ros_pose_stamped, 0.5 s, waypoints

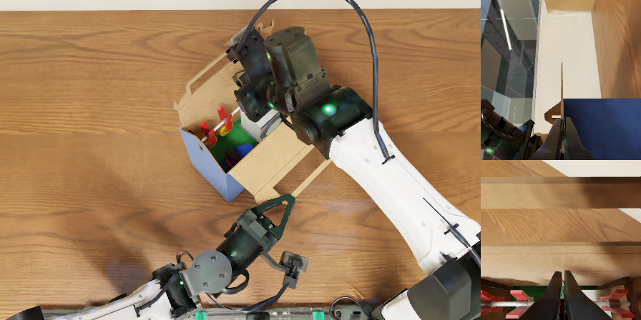R 417 37 255, 56 54 -63, 69 -72 0, 3. L 205 -44 217, 70 -71 0, 1 1 -100, 3. Camera 53 36 883, 32 0 -95, 0 -100 0
right_pose: {position: {x: 0.4172, y: 0.0372, z: 0.2547}, orientation: {x: -0.837, y: -0.337, z: -0.399, w: 0.163}}
right_gripper: {position: 0.0035}
left_pose: {position: {x: 0.2049, y: -0.0438, z: 0.2173}, orientation: {x: -0.266, y: 0.655, z: -0.653, w: 0.271}}
left_gripper: {position: 0.0026}

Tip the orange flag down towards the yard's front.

right_pose: {position: {x: 0.3887, y: 0.0095, z: 0.2257}, orientation: {x: -0.861, y: -0.345, z: -0.346, w: 0.141}}
right_gripper: {position: 0.0028}
left_pose: {position: {x: 0.2049, y: -0.0438, z: 0.2174}, orientation: {x: -0.266, y: 0.655, z: -0.653, w: 0.271}}
left_gripper: {position: 0.0000}
